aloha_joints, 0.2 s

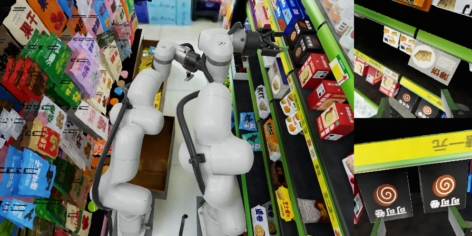R joints -84 -20 77 -99 -72 99 -86, 546 -423 59, 0 -100 2, 100 0 -1, 88. L joints -11 44 0 -61 -84 73 -101, 598 -192 -164, -49 -87 -1, 78 -44 -46, 72. Camera -170 -12 615, 52 1 -85, 4 -100 1
[-0.197, 0.761, -0.008, -1.058, -1.473, 1.274, -1.759, 0.82, -1.466, -0.353, 1.344, -1.720, -1.254, 1.726, -1.492, 1.00]

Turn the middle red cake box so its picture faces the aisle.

[-0.197, 0.761, -0.008, -1.058, -1.473, 1.274, -1.759, 0.82, -1.239, -0.442, 1.089, -1.853, -1.212, 1.779, -1.492, 1.00]
